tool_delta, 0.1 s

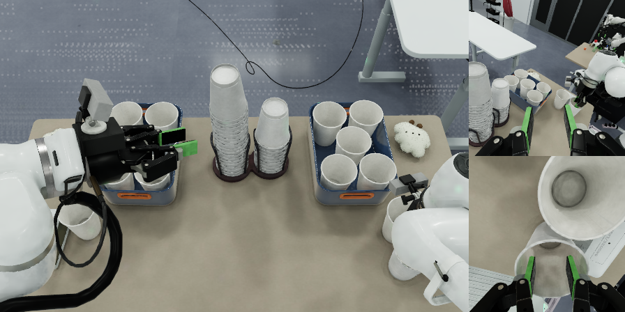R 380 956 368, 1 100 -1, 95 -1 33, 44. L -92 603 427, 87 26 42, 49 -33 -81, 44. Camera 1058, -1 83 55, 100 2 0

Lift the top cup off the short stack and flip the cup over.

R500499497501500500501 L500500500500500500501
